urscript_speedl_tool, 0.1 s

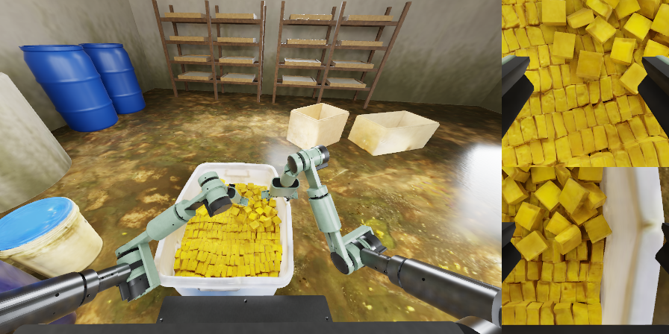R 132 586 522, 0 91 41, 100 -1 0, 75. L -62 599 516, 15 85 50, 97 -3 -24, 64. Base. Camera 1027, 1 61 79, 100 -2 0

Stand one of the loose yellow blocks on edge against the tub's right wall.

speedl(in_tool([0.000, 0.000, 0.000, 0.00, 0.00, 0.00]), a=5) # right
rq_move(0) # right
speedl(in_tool([-0.079, 0.098, 0.166, -0.60, 0.17, 0.80]), a=5) # left
rq_move(38) # left
set_base([0.000, 0.000, 0.00])
